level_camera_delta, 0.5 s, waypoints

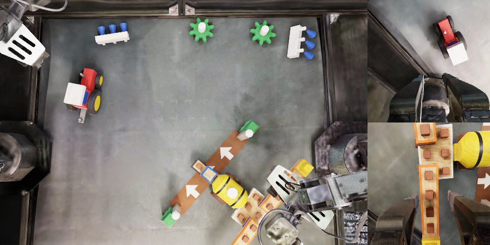R 221 727 -88, -15 97 -17, -73 0 69, 40. L -330 623 221, 1 100 0, 82 -1 -57, 27. Camera 861, 0 99 12, 100 1 0

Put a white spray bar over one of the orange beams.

R463473569509520494490 L500500500500500500501
